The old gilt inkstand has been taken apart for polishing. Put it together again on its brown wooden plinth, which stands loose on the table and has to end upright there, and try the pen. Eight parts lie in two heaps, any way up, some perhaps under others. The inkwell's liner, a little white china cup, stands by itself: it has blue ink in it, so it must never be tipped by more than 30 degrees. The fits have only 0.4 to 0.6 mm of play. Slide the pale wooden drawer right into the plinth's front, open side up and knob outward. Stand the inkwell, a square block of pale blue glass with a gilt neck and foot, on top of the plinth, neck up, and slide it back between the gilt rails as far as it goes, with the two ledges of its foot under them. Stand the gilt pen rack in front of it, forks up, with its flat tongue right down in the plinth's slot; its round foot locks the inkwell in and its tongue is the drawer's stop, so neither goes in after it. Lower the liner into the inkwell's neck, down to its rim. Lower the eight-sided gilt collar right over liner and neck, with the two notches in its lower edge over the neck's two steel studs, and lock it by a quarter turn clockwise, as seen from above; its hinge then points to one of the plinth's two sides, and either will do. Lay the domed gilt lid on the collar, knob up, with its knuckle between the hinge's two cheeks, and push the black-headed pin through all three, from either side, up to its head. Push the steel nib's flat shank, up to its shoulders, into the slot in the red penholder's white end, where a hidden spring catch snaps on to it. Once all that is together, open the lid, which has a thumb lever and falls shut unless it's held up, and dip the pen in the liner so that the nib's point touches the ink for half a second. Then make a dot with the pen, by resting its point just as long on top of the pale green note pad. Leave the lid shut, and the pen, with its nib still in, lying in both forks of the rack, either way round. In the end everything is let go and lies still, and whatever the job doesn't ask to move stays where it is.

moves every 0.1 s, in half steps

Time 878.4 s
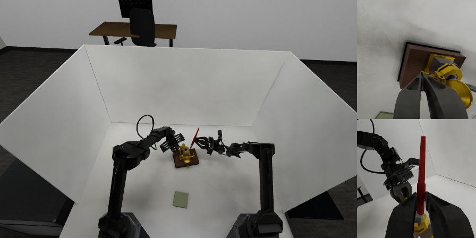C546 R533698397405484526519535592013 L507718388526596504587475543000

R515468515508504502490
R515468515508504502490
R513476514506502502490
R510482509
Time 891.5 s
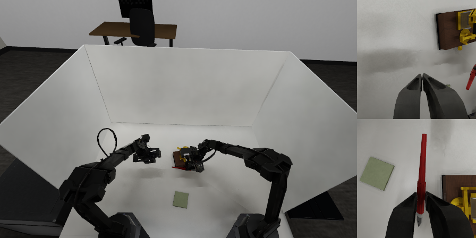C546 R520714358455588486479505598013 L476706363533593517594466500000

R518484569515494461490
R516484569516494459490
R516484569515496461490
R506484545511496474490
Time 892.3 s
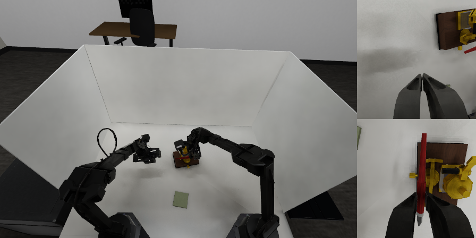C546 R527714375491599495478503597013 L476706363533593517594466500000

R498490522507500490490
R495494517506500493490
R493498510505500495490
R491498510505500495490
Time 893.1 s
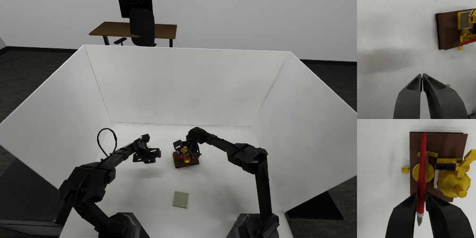C546 R529717379499600498478502597013 L476706363533593517594466500000

R489486503
R489484501
R489484501
R489484501
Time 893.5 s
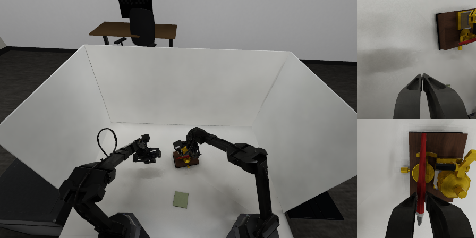C546 R528717379499600498478502598013 L476706363533593517594466500000

R489484503
R491486502
R495488503
R499492502
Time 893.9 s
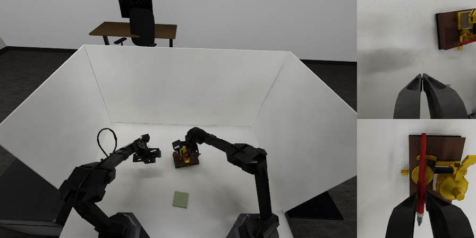C546 R527717379499600498478501597013 L476706363533593517594466500000

R501492504
R501492502
R501494502
R501496502
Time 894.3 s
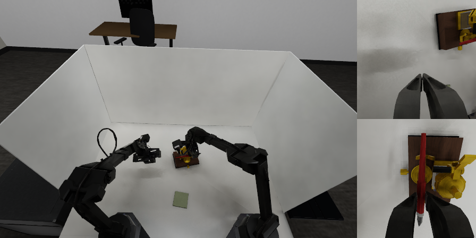C546 R527716379498600499478501597013 L476706363533593517594466500000

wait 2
R503506505
R502512507
R504512507
R503520505
R505526504
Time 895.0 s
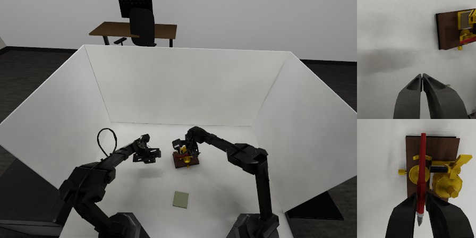C546 R527716380498600500478499598013 L476706363533593517594466500000

R506530500
R507528498
R507524496
R508524494
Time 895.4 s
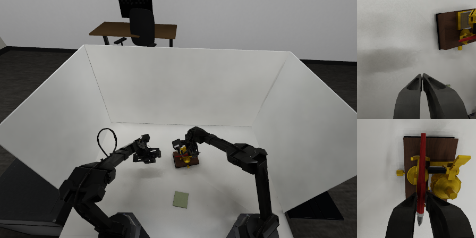C546 R526716381497600501478498598013 L476706363533593517594466500000

R508524494495500496490
R508524494495502496490
R510524494495502496490
R505516495
R504510495
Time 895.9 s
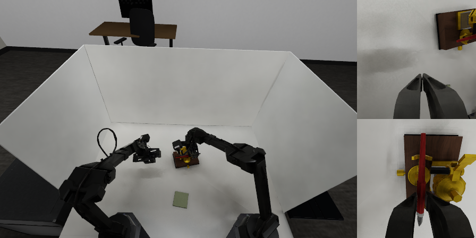C546 R527719381498600500478500598013 L476706363533593517594466500000

R501506496
R501504498
R501502496
hold
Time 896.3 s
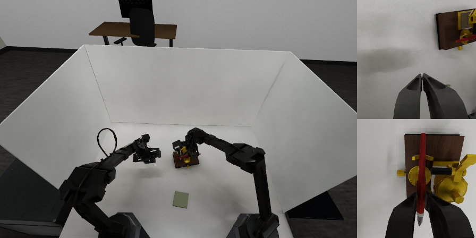C546 R527719380498600499478501598013 L476706363533593517594466500000

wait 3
R499498502500500500514
R500498500500500500506
hold
hold
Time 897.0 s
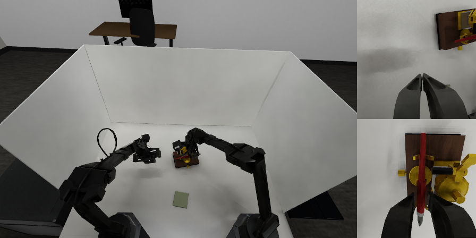C546 R527719380499600499479501598019 L476706363533593517594466500000

hold
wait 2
R499486502
R501470502
R501444502
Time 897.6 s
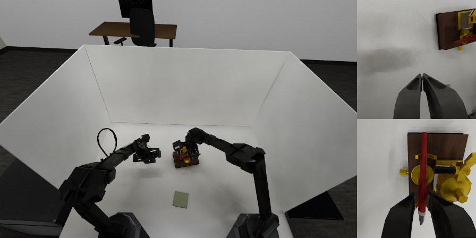C546 R528718379500600497479503598019 L476706363533593517594466500000

R498420508
R513410499505498504500
R526412491505498504500
R551420475
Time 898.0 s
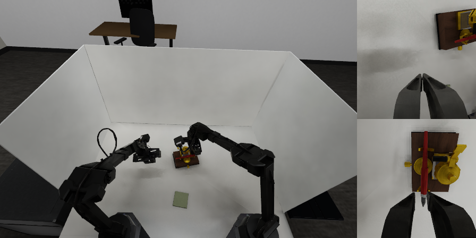C546 R531706378499600498478501598019 L476706363533593517594466500000

R569432463
R551454473
R525476486
R508492494
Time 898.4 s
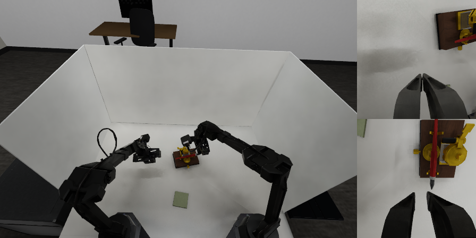C546 R538699374499600499479501598019 L476706363533593517594466500000

R501494496
R501494498
R498492499
R500494500
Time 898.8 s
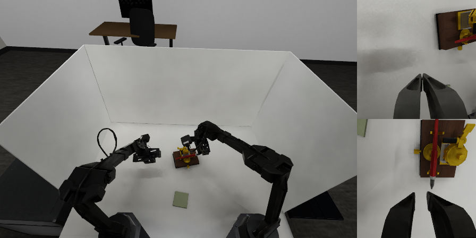C546 R538699374499600499479501598019 L476706363533593517594466500000

hold
hold
hold
hold
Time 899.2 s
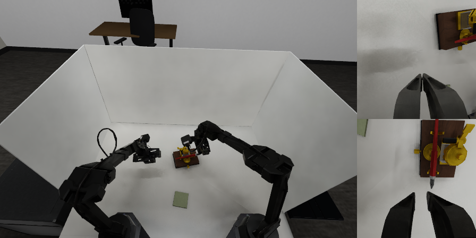C546 R538699374499600499478501598019 L476706363533593517594466500000

hold
hold
hold
hold
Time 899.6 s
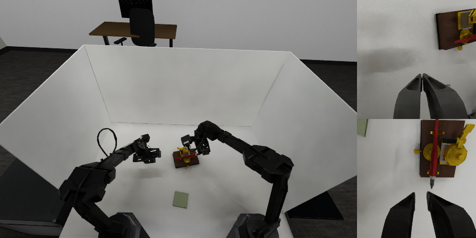C546 R538699374499600499478501598019 L476706363533593517594466500000

hold
hold
hold
hold
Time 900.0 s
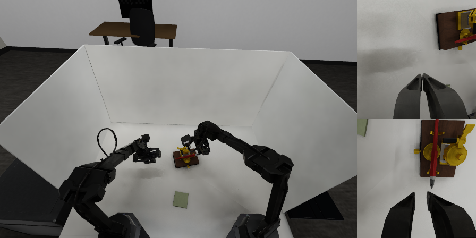C546 R538699374499600499478501598019 L476706363533593517594466500000

hold
hold
hold
hold
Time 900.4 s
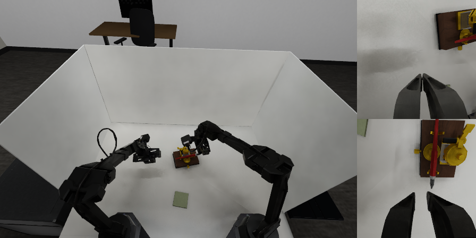C546 R538699374499600499478501598019 L476706363533593517594466500000

done
